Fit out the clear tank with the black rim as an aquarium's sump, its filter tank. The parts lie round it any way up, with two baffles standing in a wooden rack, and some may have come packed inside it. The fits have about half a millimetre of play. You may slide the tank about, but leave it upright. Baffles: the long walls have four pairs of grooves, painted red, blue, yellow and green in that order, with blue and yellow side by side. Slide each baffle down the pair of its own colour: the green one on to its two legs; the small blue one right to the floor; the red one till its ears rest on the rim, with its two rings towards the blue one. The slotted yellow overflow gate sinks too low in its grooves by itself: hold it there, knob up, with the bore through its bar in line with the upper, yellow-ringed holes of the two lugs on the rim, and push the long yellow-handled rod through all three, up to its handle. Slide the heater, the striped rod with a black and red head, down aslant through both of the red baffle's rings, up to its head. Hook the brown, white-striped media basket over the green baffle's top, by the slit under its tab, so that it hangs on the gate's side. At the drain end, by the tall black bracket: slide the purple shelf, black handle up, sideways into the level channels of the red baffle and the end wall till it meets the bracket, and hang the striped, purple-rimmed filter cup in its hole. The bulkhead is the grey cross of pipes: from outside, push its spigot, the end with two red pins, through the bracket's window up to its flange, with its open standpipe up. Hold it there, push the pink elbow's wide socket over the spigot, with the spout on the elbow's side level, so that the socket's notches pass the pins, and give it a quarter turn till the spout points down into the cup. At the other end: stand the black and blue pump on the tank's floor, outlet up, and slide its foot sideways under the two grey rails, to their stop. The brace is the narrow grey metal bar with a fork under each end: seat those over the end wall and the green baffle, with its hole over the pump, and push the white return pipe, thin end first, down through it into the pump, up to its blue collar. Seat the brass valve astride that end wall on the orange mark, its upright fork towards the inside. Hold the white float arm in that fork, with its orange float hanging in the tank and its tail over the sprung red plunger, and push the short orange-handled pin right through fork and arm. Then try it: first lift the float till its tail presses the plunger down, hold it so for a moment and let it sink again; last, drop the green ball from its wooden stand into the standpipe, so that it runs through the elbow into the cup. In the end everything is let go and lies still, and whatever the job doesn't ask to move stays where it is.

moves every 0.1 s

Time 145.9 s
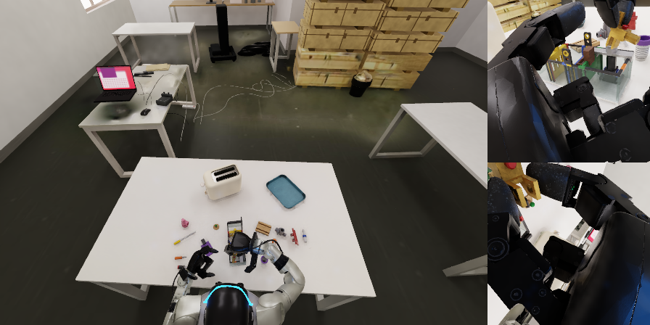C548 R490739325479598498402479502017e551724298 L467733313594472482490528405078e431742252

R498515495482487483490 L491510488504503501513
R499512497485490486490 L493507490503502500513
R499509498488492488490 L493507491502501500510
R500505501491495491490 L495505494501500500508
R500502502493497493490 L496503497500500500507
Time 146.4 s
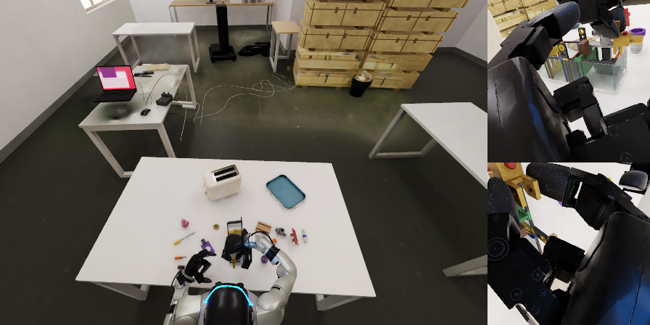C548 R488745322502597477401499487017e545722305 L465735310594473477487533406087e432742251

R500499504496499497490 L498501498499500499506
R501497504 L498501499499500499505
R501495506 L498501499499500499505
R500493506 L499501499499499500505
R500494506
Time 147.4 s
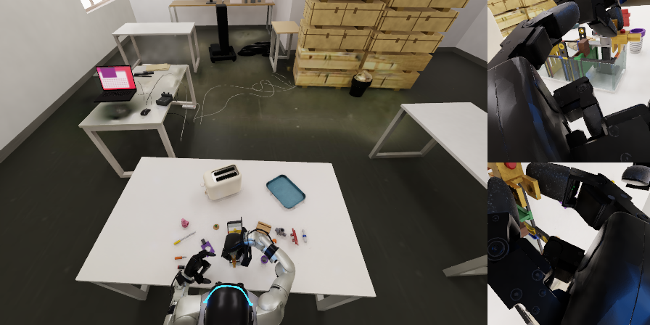C548 R489744323503597474401500487017e543721306 L464736309594472478487532406088e432742251

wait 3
R500501501
R500502501
R500504501
R500507501
R500508500
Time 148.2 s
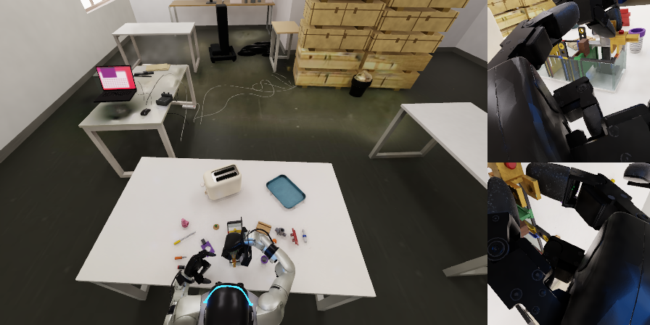C548 R489745323503597475401499487017e543722306 L464736309594473478487532406088e432742250

R500510500
R500510499
R499511499
R500510499
R500510499
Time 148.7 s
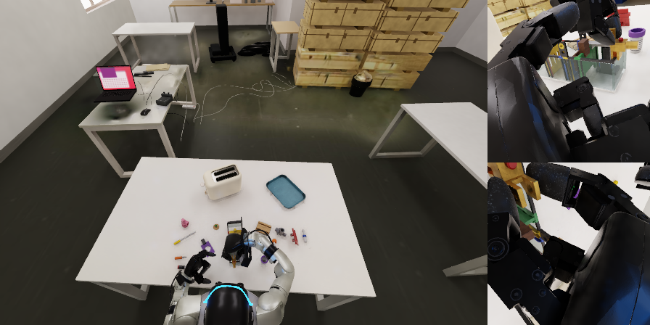C548 R488748323503597475401499487017e543723306 L464736309594473478487532406088e432742250

R500510499
R500509499
R500506499
R500504499
R500503499
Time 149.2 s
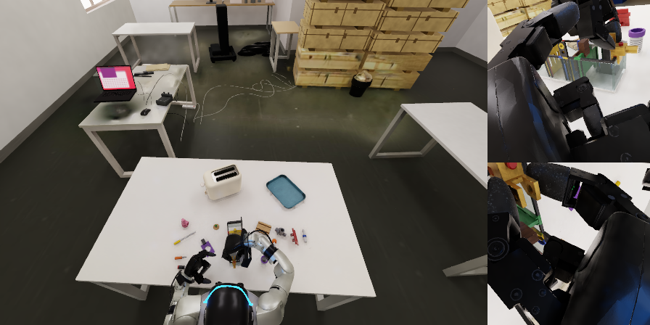C548 R488750323503597475401499487017e542723305 L464736309594473478487532406088e432742250

R500503499
R500503499
R500503499
hold
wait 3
R500501499500500500520
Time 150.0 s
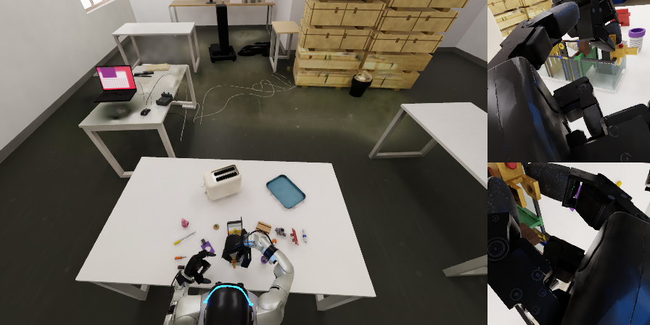C548 R488750323503597475401500487017e542724305 L464736309594473478487532406088e432742250

R500500500500500500520
R500500500500500500516
R500499500501500500510
R500499500501500500508
R500499501501500500506
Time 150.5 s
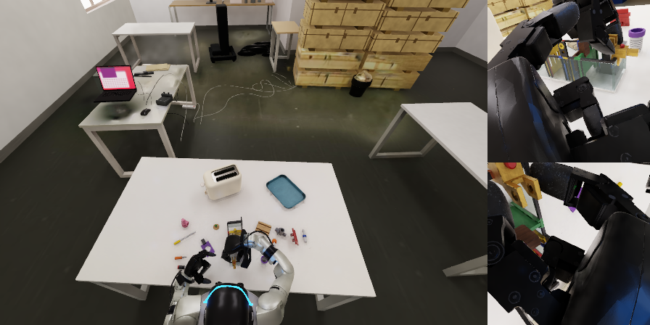C548 R488751323503597475401500487026e542724305 L464736309594473478487532406088e432742250

R501499501500500500505
R501499501500500500505
R501499501500500500505
R500499501500500500505
hold
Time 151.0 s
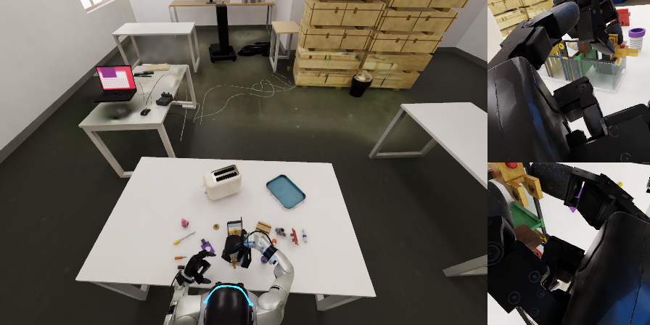C548 R488751323503597475401500487027e542724305 L464736309594473478487532406088e432741251

hold
hold
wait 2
R500490500 L489505504499498509496
R500481500 L478510507497495518500
R500470499 L464518513495491530489
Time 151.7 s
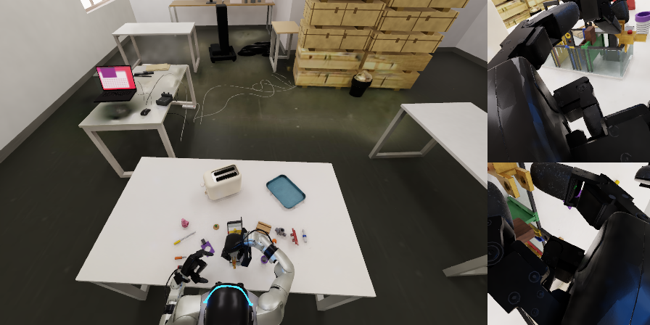C548 R489746323504597475401500487027e543722306 L460738310597486481485529405087e428739251

R500465498 L456522516494488537490
R500467498 L451524518494487541483
R500472498 L449524519494486542487
R501484499 L448524519494486542481
R500493499 L447524519494485542486
